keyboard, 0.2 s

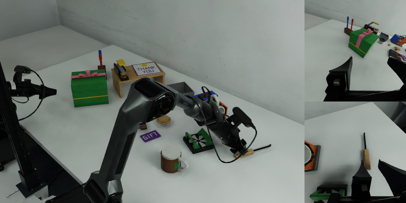R 296 691 781, 60 77 21, 34 -1 -94, 43. L -430 619 1048, 66 42 63, 74 -22 -63, 100. Camera 738, 0 54 84, 100 1 0

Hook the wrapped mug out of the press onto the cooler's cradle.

-
